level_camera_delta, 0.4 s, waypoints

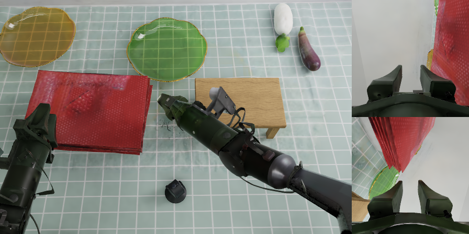R -31 621 348, -63 36 69, -48 -88 2, 27. L -281 579 300, 8 12 99, 0 99 -12, 30. Camera 813, -2 89 45, 100 2 0

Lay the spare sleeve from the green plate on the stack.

R509497498499501499500 L500500500500500500501
